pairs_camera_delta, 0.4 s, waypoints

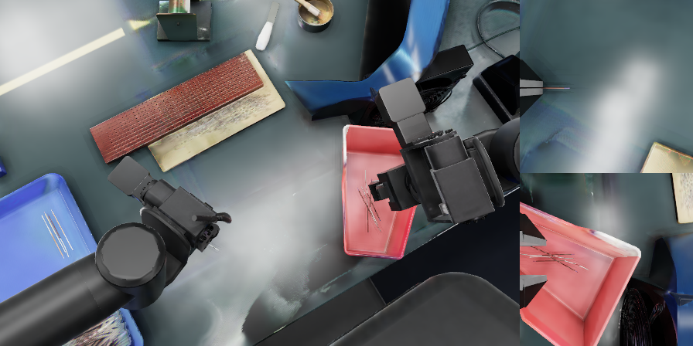R 198 18 727, -8 7 99, 93 -36 10, 29. L -107 106 817, 0 27 96, 61 -77 21, 1. Camera 836, 0 -27 -96

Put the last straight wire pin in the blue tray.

R: position x=+0 y=+0 z=+0 grip=+1 | L: position x=-14 y=-4 z=-27 rotation rx=+0.2 ry=-0.1 rz=+0.0 grip=-1
